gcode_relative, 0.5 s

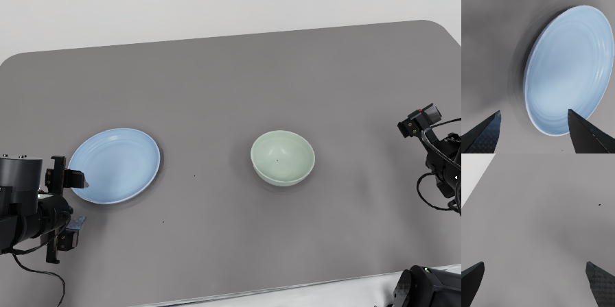R 262 -398 145, 77 -28 -58, -63 -52 -58, 89. L 266 231 79, 57 -15 -80, 78 -21 59, 55. Camera -43 1 612, 58 -8 -81, -14 -99 0

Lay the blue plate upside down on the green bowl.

T1 G91 G1 X0.0 Y0.0 Z0.0 A0.0 B0.0 C0.0 S89.6
T2 G91 G1 X15.0 Y-4.0 Z-22.5 A0.0 B0.0 C0.0 S40.3
